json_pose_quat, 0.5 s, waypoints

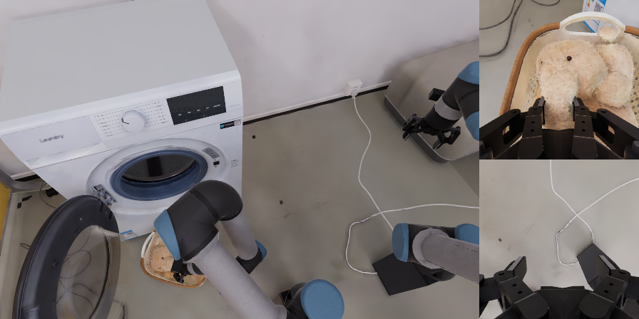R 327 -251 604, -1 -1 -100, -67 -74 2, 85. L 309 658 155, 32 56 -77, 87 -49 0, 28. Camera -1 486 1371, 50 -16 -85, -31 -95 0
{"right": {"position": [0.327, -0.251, 0.604], "rotation": [0.009, 0.932, -0.361, -0.003], "gripper": 0.085}, "left": {"position": [0.309, 0.658, 0.155], "rotation": [0.172, -0.812, -0.473, -0.294], "gripper": 0.028}}

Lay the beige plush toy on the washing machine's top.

{"left": {"position": [0.310, 0.658, 0.188], "rotation": [0.171, -0.812, -0.472, -0.296], "gripper": 0.000}}
